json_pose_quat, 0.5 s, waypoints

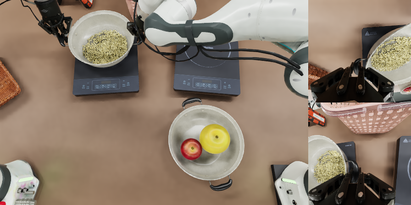R 576 68 116, 12 22 -97, 1 -98 -22, 22. L 569 396 116, -36 -8 -93, 2 -100 8, 22. Camera 8 2 853, 35 1 -94, 1 -100 -1
{"right": {"position": [0.576, 0.068, 0.116], "rotation": [0.109, -0.992, 0.000, -0.061], "gripper": 0.022}, "left": {"position": [0.569, 0.396, 0.116], "rotation": [0.040, 0.982, 0.003, -0.182], "gripper": 0.022}}

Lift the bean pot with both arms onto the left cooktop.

{"right": {"position": [0.576, 0.068, 0.114], "rotation": [0.106, -0.993, 0.002, -0.059], "gripper": 0.037}, "left": {"rotation": [0.049, 0.982, 0.005, -0.183], "gripper": 0.037}}
